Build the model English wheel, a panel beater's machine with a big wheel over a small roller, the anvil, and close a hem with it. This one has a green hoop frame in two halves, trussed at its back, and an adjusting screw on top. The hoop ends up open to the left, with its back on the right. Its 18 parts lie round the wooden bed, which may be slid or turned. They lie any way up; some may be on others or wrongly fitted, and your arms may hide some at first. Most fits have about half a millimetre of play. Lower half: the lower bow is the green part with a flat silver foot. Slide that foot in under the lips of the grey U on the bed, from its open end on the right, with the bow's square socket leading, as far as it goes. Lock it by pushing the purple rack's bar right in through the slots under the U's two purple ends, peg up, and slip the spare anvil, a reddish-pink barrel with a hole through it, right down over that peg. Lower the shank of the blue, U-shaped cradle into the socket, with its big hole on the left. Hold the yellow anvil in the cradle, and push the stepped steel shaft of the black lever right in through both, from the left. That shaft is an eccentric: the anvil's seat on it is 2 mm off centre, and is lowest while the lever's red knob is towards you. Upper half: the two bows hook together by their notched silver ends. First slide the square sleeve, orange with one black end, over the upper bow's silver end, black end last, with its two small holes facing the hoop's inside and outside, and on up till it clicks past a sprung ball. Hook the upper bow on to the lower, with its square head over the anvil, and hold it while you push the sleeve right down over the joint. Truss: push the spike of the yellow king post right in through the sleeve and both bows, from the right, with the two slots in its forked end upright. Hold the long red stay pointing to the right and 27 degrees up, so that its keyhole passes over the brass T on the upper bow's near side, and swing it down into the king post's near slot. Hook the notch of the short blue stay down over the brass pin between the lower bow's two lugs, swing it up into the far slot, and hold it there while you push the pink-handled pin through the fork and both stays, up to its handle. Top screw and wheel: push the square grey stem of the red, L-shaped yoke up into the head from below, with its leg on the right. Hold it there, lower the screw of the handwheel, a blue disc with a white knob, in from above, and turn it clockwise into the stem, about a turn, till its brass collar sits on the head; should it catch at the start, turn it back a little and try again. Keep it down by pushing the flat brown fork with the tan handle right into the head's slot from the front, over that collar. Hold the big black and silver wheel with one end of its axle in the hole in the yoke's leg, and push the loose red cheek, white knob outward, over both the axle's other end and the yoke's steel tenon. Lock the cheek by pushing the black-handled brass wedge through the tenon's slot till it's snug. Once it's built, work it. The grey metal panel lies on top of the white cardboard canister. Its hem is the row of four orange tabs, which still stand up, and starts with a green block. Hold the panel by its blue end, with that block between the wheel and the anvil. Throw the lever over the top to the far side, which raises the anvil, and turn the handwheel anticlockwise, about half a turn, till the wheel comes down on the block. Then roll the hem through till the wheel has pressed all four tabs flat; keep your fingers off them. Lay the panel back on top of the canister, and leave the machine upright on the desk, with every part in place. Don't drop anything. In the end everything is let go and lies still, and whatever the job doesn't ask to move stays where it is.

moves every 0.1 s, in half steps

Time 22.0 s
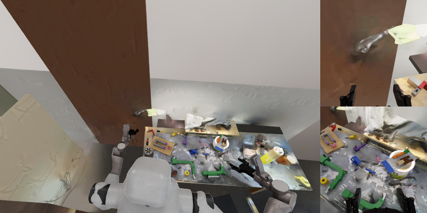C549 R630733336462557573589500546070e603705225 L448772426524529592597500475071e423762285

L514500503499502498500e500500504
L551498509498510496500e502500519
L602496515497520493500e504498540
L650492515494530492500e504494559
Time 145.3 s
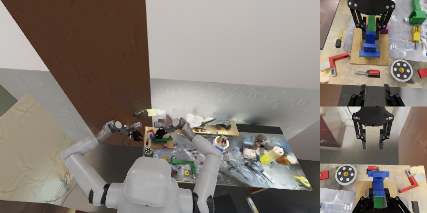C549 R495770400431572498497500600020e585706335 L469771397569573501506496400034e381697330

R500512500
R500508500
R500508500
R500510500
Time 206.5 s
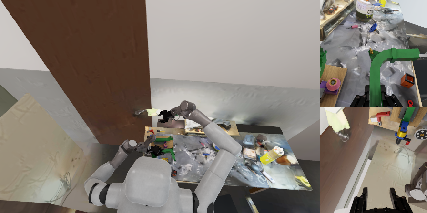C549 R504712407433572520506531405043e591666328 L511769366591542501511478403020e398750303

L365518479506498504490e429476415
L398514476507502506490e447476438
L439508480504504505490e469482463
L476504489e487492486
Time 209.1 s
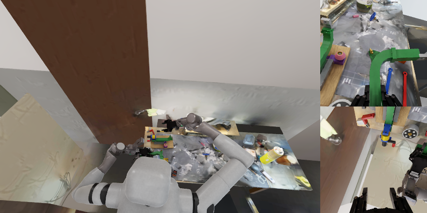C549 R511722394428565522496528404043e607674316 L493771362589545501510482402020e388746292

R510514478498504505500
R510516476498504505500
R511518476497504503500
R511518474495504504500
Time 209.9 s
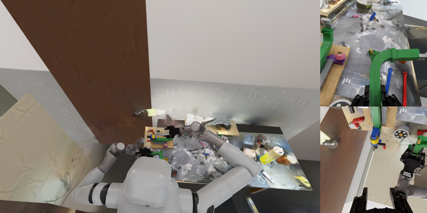C549 R514728385425561524489524404043e614679307 L493771362589545501510482402020e388746292

R508514477497502503500
R510514476
R511518476497504503500
R510518476
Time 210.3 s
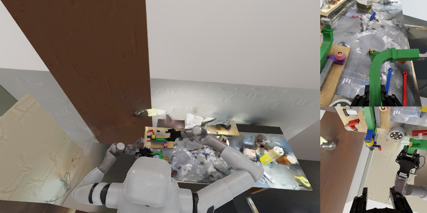C549 R516730380424560525487523404043e616681302 L493771362589545501510482402020e388746292

R509518475497502503500
R510516476499504503500
R511516476499504503500
R508514477
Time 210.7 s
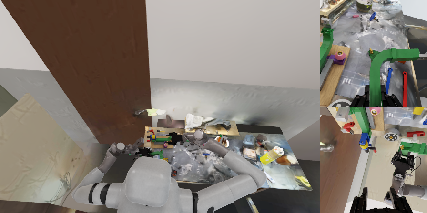C549 R518733375423559526484521404043e619683297 L493771362589545501510482402020e388746292

R508516479499502503500
R508516477497504503500
R511518476
R510516476499502503500
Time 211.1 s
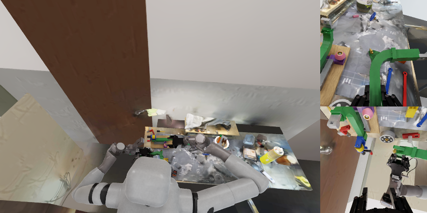C549 R520736371423558526482520404043e620685293 L493771362589545501510482402020e388746292

R510516476499504503500
R509518475
R509518475499502503500
R508514479499502503500
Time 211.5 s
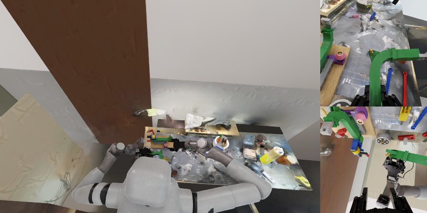C549 R521740367422556527480519404043e622688287 L493771362589545501510482402020e388746292

R508516479496504502500
R508516479
R510518476499504503500
R510518476
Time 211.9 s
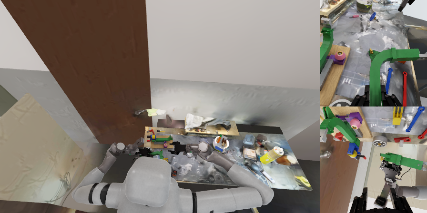C549 R523743362422556529477518404043e623689282 L493771362589545501510482402020e388746292

R509518475498504501500
R510518476
R509518475499502503500
R508514479497502503500
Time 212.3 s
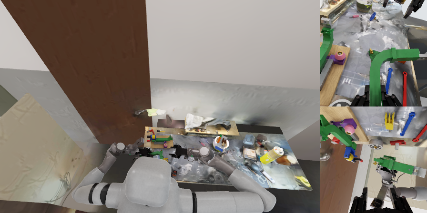C549 R525746358422555530475516405043e623691276 L493771362589545501510482402020e388746292

R508516479497504503500
R508516479
R510518476498504501500
R510518476
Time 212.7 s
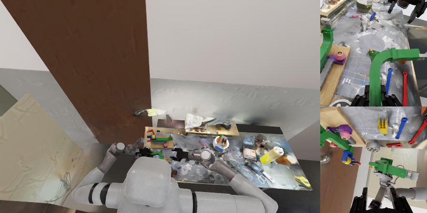C549 R527749354422554531473515405043e623693270 L493771362589545501510482402020e388746292

R508518477499504503500
R508518477497504503500
R510518476496504502500
R508516479
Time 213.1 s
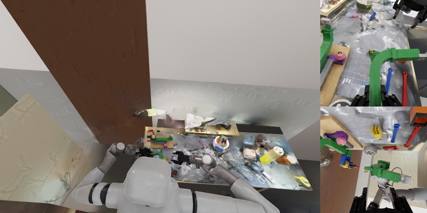C549 R529753350422554532470514406043e623694264 L493771362589545501510482402020e388746292

R507516480499504503500
R508518479
R510520478498504501500
R510520478498506501500
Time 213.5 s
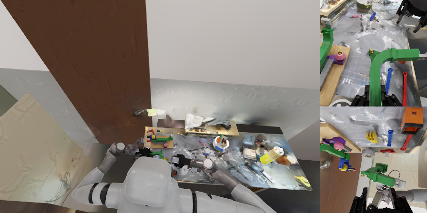C549 R531756346423553534468513406043e622695259 L493771362589545501510482402020e388746292

R510518478497506503500
R510518478
R510520478498504501500
R509518481
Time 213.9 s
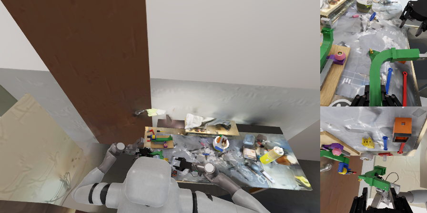C549 R533760342423553536465512407043e621695254 L493771362589545501510482402020e388746292

R507518482496504502500
R510520483e497486488
R512522482498504501500e498484490
R514524481496506502500
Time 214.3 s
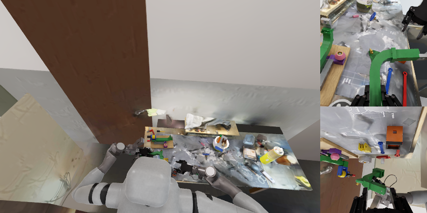C549 R535764338423552537462510408043e620693251 L493771362589545501510482402020e388746292

R514524481496506502500
R514524481496506500500
R514522481496504502500
R511518485498504501500
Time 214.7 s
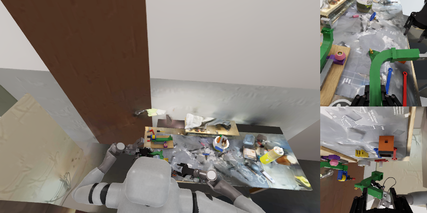C549 R537768335424552538459508409043e619692249 L493771362589545501510482402020e388746292

R514522487495502498500e502484506
R512522488e506484515
R511524489495500498500
R511524489494500496500
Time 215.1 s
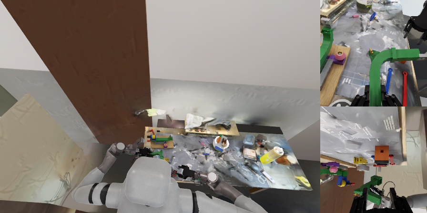C549 R539772332425554537459505409043e620690250 L493771362589545501510482402020e388746292

R510520493
R508518492497500497500
R508516492
R507514495497500499500
